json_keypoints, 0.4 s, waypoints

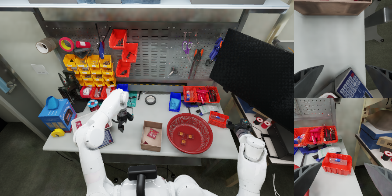R 397 -638 260, 84 -28 -47, -32 -95 0, 77. L 458 140 165, -12 4 -99, -97 22 12, 76. Camera -126 -18 1120, 67 -3 -74, -6 -100 -2
{"right": {"points": [296.6, -605.0, 316.8, 412.4, -592.4, 260.2, 381.5, -684.6, 260.1]}, "left": {"points": [472.5, 135.2, 284.0, 411.7, 150.6, 171.0, 504.9, 129.7, 159.0]}}

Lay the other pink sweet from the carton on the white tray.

{"right": {"points": [296.6, -605.0, 317.0, 412.4, -592.5, 260.4, 381.4, -684.6, 260.2]}, "left": {"points": [422.9, 37.1, 264.3, 357.8, 61.0, 155.0, 429.9, -2.7, 141.3]}}
